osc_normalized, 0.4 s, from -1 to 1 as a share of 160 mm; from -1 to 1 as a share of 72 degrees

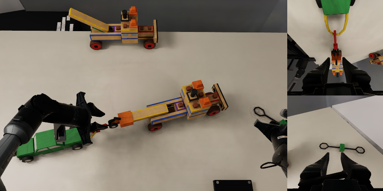R 268 -450 85, 61 -37 -70, -52 -85 -1, 34. L 271 131 130, 14 -60 -78, 98 22 1, 37. Camera 9 5 865, 43 -1 -90, 0 -100 1

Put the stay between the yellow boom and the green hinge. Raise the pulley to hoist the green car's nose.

[0.027, -0.113, -0.167, 0.011, 0.011, -0.035, 0.33, 0.018, -0.020, -0.062, 0.002, 0.000, 0.007, 0.25]
